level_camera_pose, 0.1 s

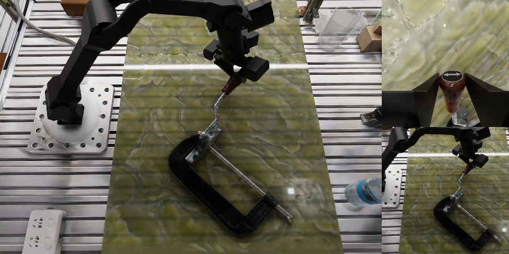R 132 639 414, 27 94 -18, 68 -32 -66, 39. Camera 709, -1 93 37, 100 1 0
R533660353527594482568468434039

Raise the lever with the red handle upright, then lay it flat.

R532655353530594484566468432036
